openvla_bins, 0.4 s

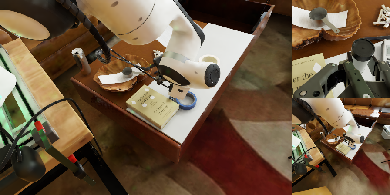R 72 -104 840, -36 -13 92, 85 -45 27, 31. Camera 699, -9 -62 -78

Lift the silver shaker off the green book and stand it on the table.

129 132 134 127 129 127 1
